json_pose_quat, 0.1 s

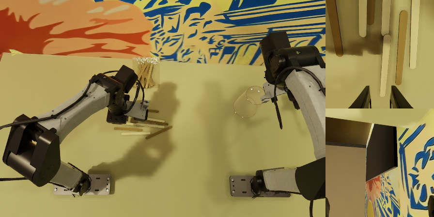R 283 -406 249, 13 -77 -62, 99 17 -1, 98. L 239 174 66, -4 2 -100, -100 7 4, 22. Camera -3 -5 880, 32 4 -95, 1 -100 -3
{"right": {"position": [0.283, -0.406, 0.249], "rotation": [0.330, 0.578, 0.690, -0.284], "gripper": 0.098}, "left": {"position": [0.239, 0.174, 0.066], "rotation": [0.006, 0.682, -0.731, -0.021], "gripper": 0.022}}

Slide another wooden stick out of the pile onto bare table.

{"right": {"position": [0.283, -0.406, 0.248]}, "left": {"position": [0.235, 0.188, 0.073], "rotation": [0.001, 0.665, -0.747, -0.005]}}
